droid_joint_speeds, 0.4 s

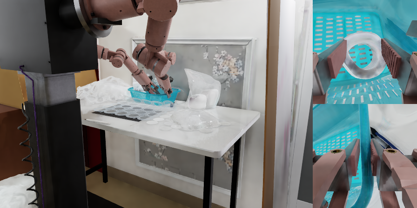R joints -49 119 117 -51 -24 37 32, 647 -46 65, 69 21 -69, -21 -85 -47, 13. L joints -140 -111 136 -32 1 40 -57, 651 35 52, 60 -27 -75, -29 -95 12, 45. Camera -573 -794 358, 80 55 -24, 56 -83 -1

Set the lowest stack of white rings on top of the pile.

[0.00, 0.00, 0.00, 0.00, 0.00, 0.00, 0.00, 1.00, 0.04, 0.25, -0.35, -0.95, -0.16, 0.77, 0.45, 0.45]
